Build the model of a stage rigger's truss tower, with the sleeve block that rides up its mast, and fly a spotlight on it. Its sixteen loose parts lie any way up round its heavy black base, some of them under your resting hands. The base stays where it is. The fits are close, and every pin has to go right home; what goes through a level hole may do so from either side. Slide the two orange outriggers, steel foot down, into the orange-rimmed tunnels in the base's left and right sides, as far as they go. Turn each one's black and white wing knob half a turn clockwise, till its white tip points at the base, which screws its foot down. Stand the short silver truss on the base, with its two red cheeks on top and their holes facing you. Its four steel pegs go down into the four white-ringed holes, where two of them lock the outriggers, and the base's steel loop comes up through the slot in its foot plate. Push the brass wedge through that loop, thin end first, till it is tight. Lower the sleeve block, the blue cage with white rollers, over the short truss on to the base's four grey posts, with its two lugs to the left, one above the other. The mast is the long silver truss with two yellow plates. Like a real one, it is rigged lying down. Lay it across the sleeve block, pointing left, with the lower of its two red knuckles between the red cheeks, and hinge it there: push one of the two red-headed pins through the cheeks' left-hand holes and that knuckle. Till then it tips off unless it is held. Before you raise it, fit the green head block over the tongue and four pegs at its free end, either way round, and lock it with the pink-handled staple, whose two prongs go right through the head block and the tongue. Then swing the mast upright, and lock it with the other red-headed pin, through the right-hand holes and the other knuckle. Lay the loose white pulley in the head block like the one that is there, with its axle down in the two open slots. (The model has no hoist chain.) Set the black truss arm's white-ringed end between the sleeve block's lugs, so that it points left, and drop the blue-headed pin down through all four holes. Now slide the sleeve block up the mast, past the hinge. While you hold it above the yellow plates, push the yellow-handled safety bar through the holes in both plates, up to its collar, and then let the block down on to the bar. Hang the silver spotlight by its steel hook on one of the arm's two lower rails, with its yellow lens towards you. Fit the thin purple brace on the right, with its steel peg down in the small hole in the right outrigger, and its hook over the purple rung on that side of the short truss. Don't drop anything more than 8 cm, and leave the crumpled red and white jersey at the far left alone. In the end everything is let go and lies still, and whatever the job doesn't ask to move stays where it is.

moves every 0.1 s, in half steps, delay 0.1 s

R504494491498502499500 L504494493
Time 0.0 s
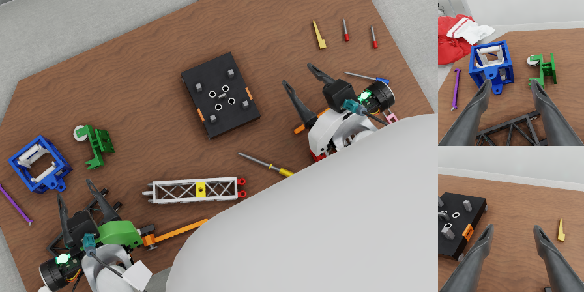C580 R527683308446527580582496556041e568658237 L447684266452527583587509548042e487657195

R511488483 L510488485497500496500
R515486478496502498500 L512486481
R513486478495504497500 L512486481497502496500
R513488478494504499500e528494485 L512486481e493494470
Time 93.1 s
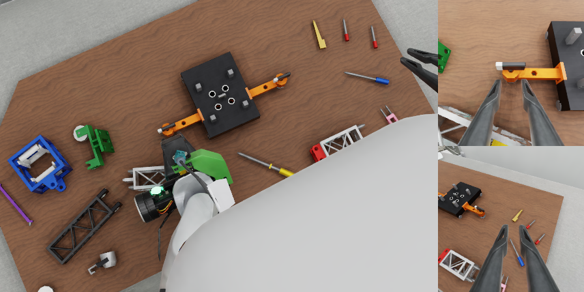C580 R559662308429538559564500577013e605609266 L481693286465551578591499541022e485656213

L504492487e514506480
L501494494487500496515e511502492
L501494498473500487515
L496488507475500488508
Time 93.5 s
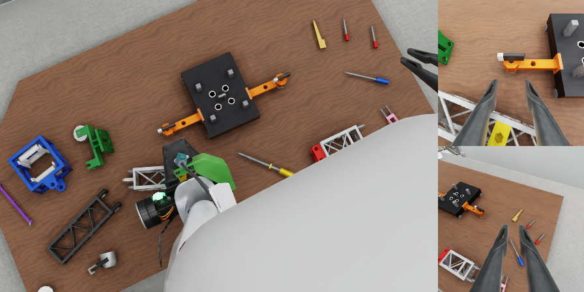C580 R559662308429538559564500577013e605609266 L482692283467558574591500541032e485657211

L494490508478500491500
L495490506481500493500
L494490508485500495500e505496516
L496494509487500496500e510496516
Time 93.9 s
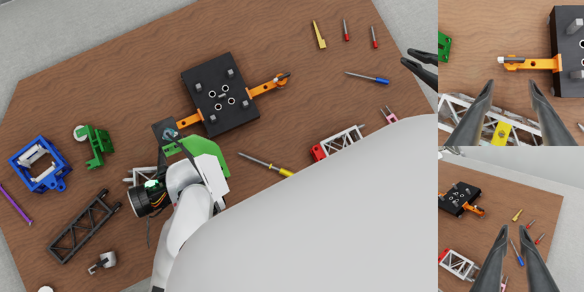C580 R559662308429538559564500577013e605609266 L481690284472572563591500540036e483656214

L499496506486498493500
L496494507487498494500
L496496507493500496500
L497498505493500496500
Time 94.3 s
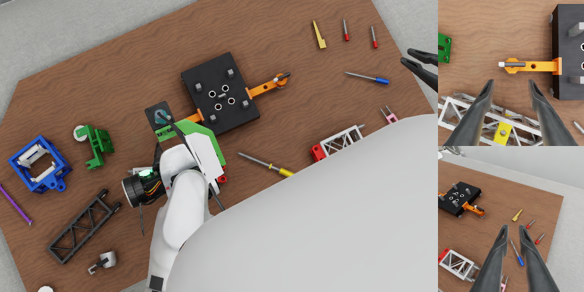C580 R559662308429538559564500577013e605609266 L480689286475579556591500541036e483655218

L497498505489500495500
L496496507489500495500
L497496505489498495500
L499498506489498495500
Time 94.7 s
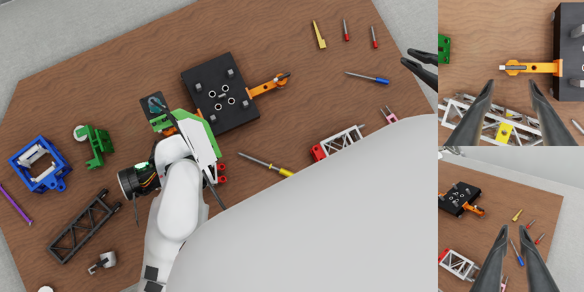C580 R559662308429538559564500577013e605609266 L480689286478584549591500541036e482653221

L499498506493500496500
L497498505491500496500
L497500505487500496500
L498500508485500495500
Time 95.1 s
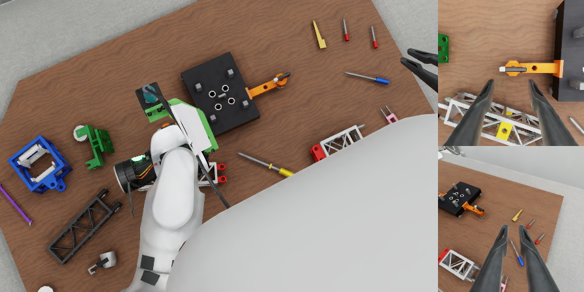C580 R559662308429538559564500577013e605609266 L479689287481589542591500541036e482652224

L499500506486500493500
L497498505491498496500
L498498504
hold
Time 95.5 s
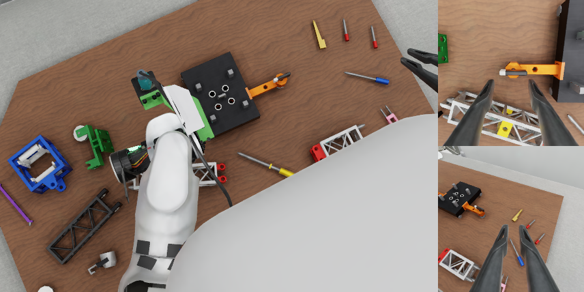C580 R559662308429538559564500577013e605609266 L479689288484592535591501541036e481650228

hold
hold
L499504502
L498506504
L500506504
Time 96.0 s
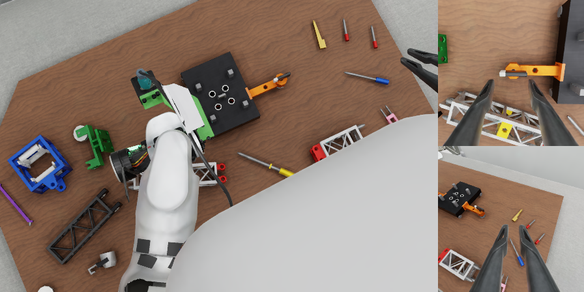C580 R559662308429538559564500577013e605609266 L479690288484592534591501542036e482649228

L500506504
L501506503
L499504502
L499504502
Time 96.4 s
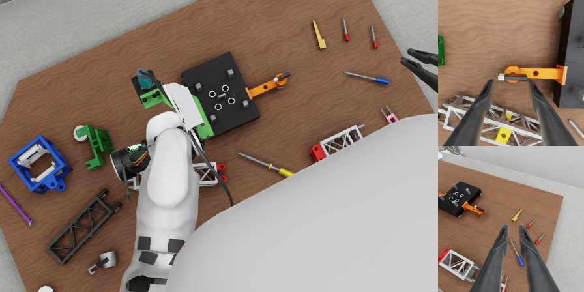C580 R559662308429538559564500577013e605609266 L479691288484593534591501542036e482649229

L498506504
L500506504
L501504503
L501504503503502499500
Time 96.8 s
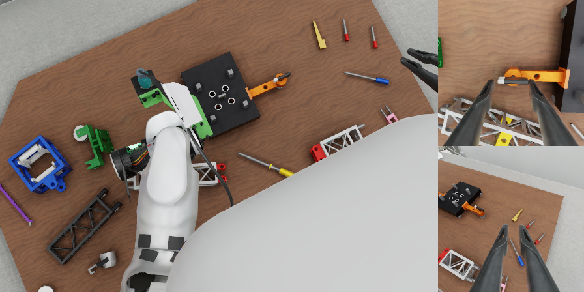C580 R559662308429538559564500577013e605609266 L479692289484592534591501542036e482649229

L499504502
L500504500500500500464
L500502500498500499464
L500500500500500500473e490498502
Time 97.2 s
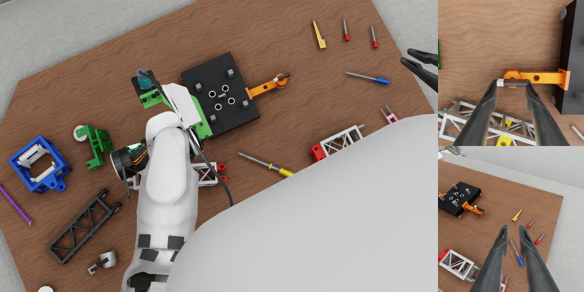C580 R559662308429538559564500577013e605609266 L479693289484592535591500541028e482649229

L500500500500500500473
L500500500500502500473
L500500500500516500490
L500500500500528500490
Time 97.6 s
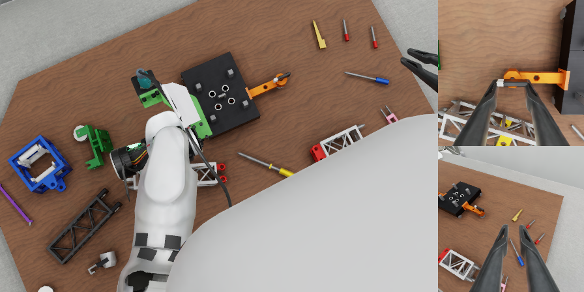C580 R559662308429538559564500577013e605609266 L479693289485592536592500539027e481648229

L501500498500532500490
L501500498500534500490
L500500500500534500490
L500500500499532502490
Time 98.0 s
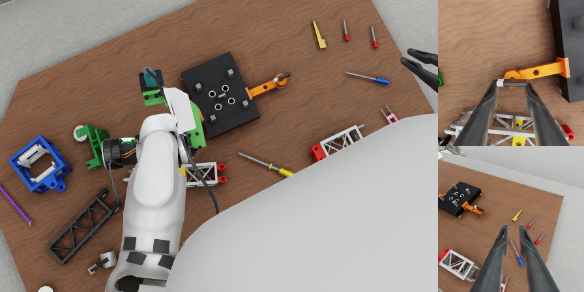C580 R559662308429538559564500577013e605609266 L479693289494592538599500516027e478648228

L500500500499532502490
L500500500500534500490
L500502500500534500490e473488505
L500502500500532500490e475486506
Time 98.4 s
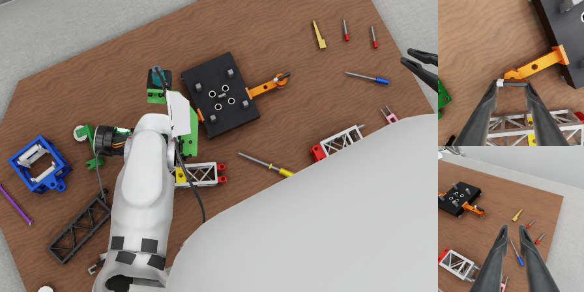C580 R559662308429538559564500577013e605609266 L479693290503592539600501491027e475647229

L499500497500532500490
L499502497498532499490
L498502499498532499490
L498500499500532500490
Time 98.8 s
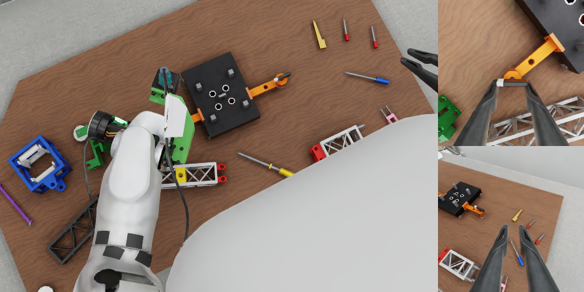C580 R559662308429538559564500577013e605609266 L479693290512592537594501467027e472645230

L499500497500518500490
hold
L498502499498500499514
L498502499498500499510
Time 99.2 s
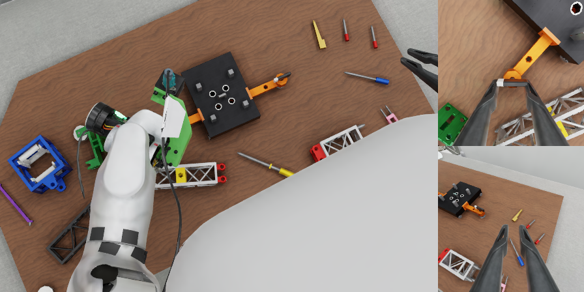C580 R559662308429538559564500577013e605609266 L479693290516592535590501456028e471644231

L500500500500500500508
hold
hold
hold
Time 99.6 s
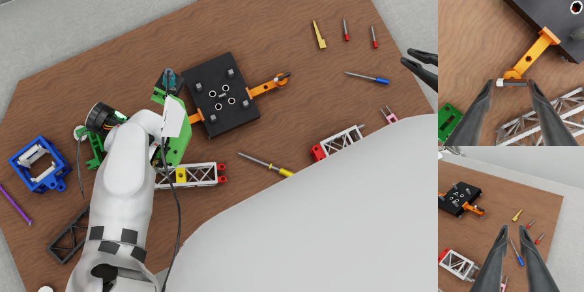C580 R559662308429538559564500577013e605609266 L479693290516592535590501456037e471644231

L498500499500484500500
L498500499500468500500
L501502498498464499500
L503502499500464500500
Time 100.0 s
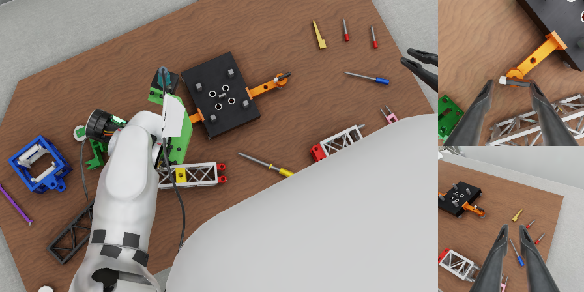C580 R559662308429538559564500577013e605609266 L478693290511592537596501471037e471645230

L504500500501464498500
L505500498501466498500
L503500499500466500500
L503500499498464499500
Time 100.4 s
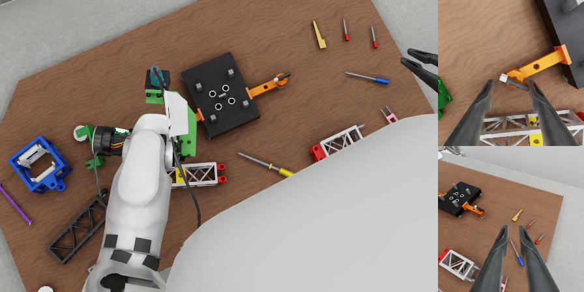C580 R559662308429538559564500577013e605609266 L478693289500592539600501498037e474647229

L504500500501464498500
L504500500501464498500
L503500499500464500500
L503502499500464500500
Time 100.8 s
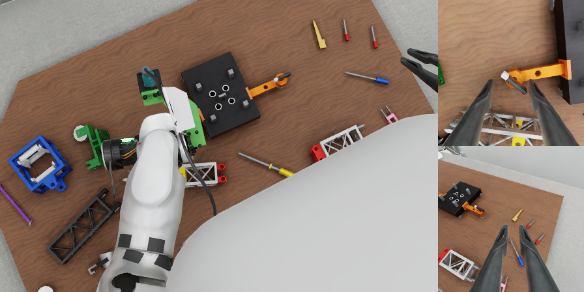C580 R559662308429538559564500577013e605609266 L478693289490592538597500525037e477648229

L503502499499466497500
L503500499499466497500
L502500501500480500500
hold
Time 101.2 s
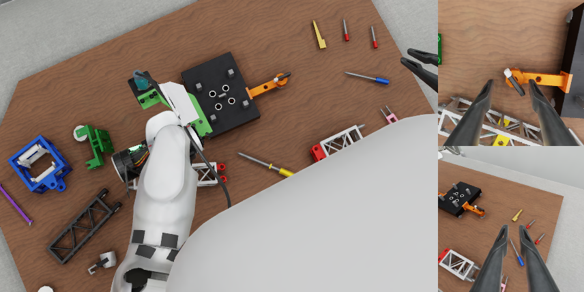C580 R559662308429538559564500577013e605609266 L478693289482592534588500548037e480648230

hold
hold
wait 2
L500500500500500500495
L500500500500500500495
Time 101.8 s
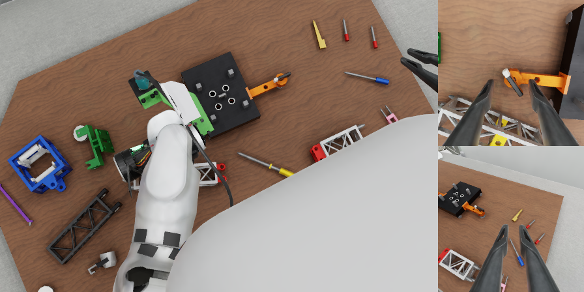C580 R559662308429538559564500577013e605609266 L479693289481592534587500549036e481648231

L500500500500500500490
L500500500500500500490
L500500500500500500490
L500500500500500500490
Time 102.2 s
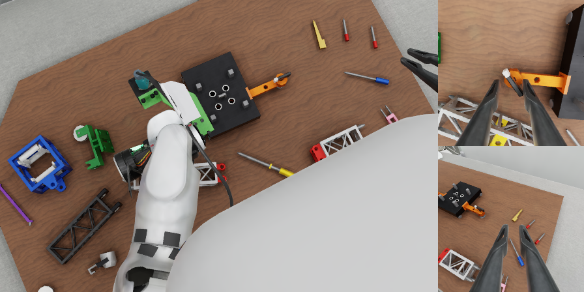C580 R559662308429538559564500577013e605609266 L479693289481592534587500549023e481648231

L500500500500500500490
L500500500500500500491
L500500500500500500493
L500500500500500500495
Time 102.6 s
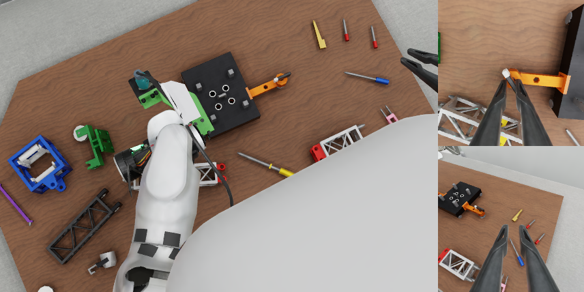C580 R559662308429538559564500577013e605609266 L479693289481592534587500549009e481648231

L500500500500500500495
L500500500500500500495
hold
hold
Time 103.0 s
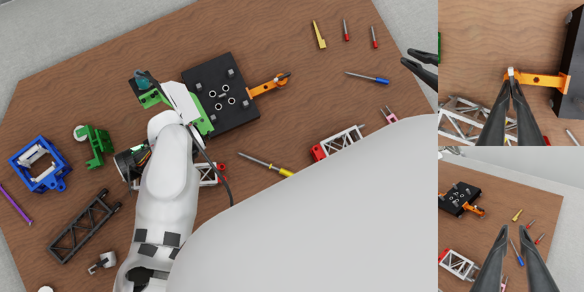C580 R559662308429538559564500577013e605609266 L479693289481592534587500549005e481648230

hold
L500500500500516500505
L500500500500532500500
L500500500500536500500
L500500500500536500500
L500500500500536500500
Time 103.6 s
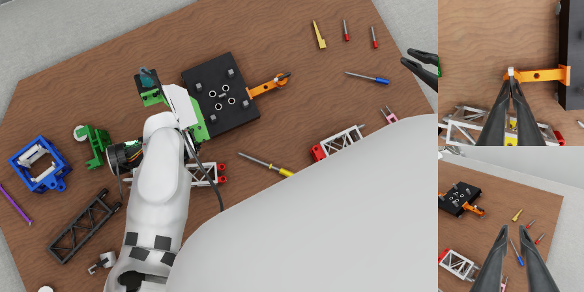C580 R559662308429538559564500577013e605609266 L479693289489592537596500529005e478648229

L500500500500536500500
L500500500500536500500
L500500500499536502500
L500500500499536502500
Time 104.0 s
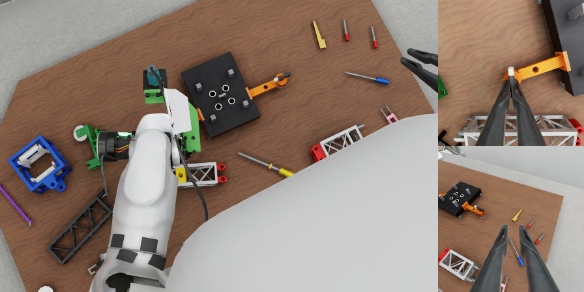C580 R559662308429538559564500577013e605609266 L479693290499592538600500502005e475647229

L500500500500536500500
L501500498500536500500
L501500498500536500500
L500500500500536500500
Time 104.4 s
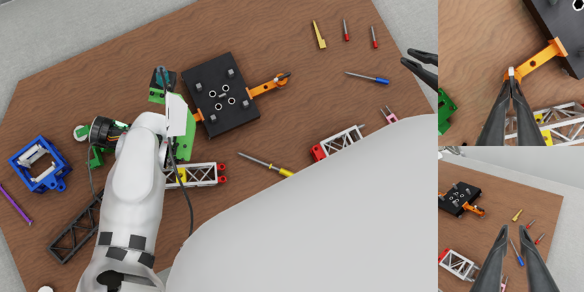C580 R559662308429538559564500577013e605609266 L479693290509592537597501475005e472645230

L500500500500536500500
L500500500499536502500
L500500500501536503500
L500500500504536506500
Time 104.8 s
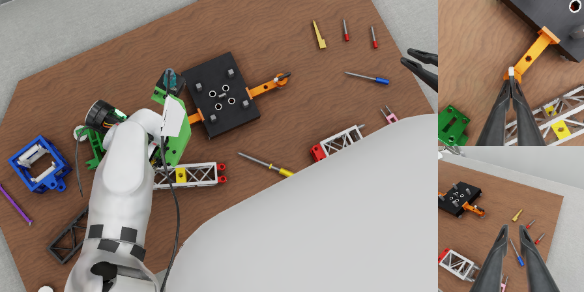C580 R559662308429538559564500577013e605609266 L479693290518592534587501450005e470643232

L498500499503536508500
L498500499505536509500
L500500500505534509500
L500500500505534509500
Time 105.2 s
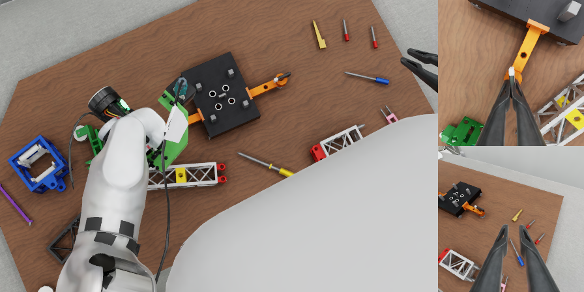C580 R559662308429538559564500577013e605609266 L479693290522592532571507429004e469641234

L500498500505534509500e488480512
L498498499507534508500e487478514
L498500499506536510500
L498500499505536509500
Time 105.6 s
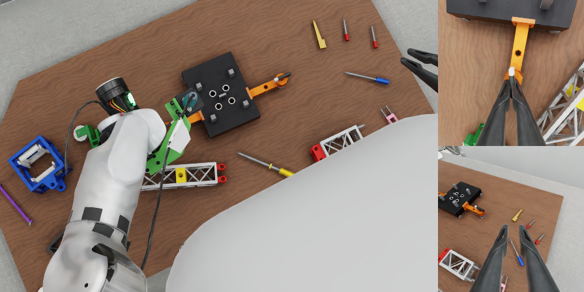C580 R559662308429538559564500577013e605609266 L479693290524592530550515415005e468637236

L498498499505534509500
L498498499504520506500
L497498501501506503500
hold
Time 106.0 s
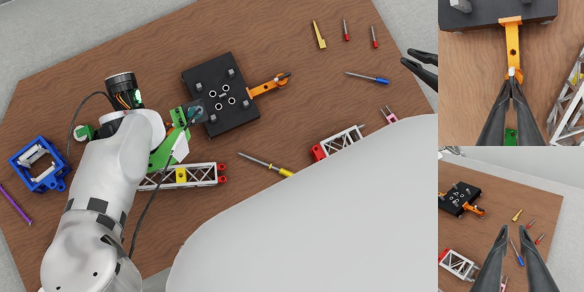C580 R559662308429538559564500577013e605609266 L479692290526592528533519407005e468635238

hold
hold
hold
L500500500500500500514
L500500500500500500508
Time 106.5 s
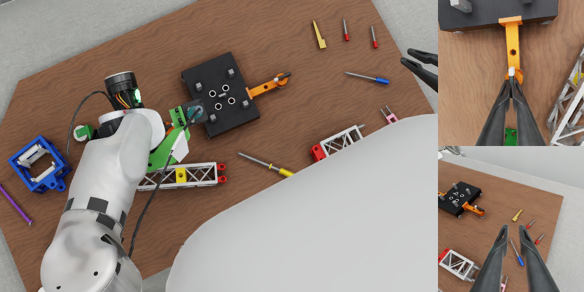C580 R559662308429538559564500577013e605609266 L479692290526593528532519407007e468634238

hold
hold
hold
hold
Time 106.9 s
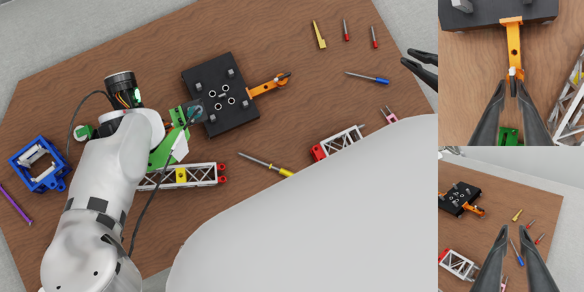C580 R559662308429538559564500577013e605609266 L479692290526593528532519407013e467634238

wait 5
R500502496499496493528 L497492496
R501502489497490487528 L495482493
R497506483497484479517 L494478495
R495510478497478474500 L494478495
